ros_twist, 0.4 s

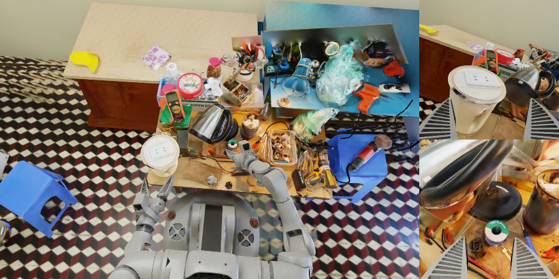R 595 -84 99, 64 30 -71, 42 -91 0, 75. L 356 252 242, 93 -2 -35, 10 -94 33, 119. Camera -15 20 1403, 45 2 -89, 8 -100 2

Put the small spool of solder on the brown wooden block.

right_twist: {linear: {x: 0.027, y: -0.009, z: -0.001}, angular: {x: 0.00, y: 0.00, z: 0.00}}
right_gripper: {position: 0.076}
left_twist: {linear: {x: 0.000, y: 0.000, z: 0.000}, angular: {x: 0.00, y: 0.00, z: 0.00}}
left_gripper: {position: 0.119}
